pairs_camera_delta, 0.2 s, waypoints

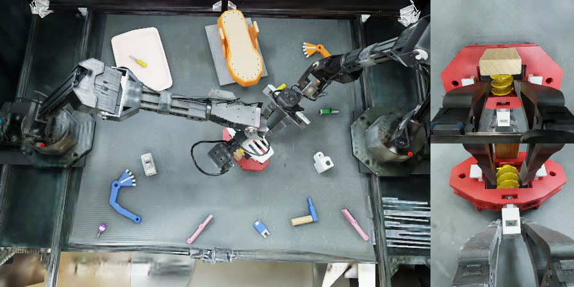R 136 -35 954, -64 69 34, -68 -71 18, 20. L 88 5 931, 0 27 96, -65 -73 20, 30. Camera 937, 1 -28 -96

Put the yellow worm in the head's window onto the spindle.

R: position x=-4 y=+0 z=-2 rotation rx=-0.6 ry=-0.5 rz=+0.3 grip=-20 | L: position x=+0 y=+0 z=+0 rotation rx=+0.0 ry=-0.1 rz=+0.0 grip=+13
